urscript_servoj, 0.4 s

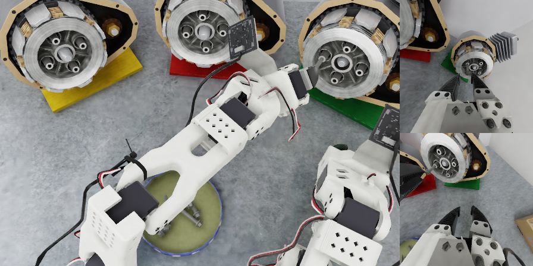R joints 23 -66 58 52 -88, 160 -203 118, 67 -32 -67, -45 -89 -3, 22. L joints 38 22 -13 19 -32, 262 -140 147, 65 -62 -44, -14 -67 73, 21. Camera -23 -2 567, 42 -1 -91, 2 -100 1
servoj([0.3955, -1.1446, 1.0111, 0.9002, -1.5383]) # right
rq_move(206) # right
servoj([0.6603, 0.3860, -0.2239, 0.3282, -0.5563]) # left
rq_move(208) # left

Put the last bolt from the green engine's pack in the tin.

servoj([0.3984, -1.1455, 1.0111, 0.9019, -1.5383]) # right
servoj([0.6656, 0.4497, -0.3112, 0.3454, -0.5585]) # left
rq_move(207) # left
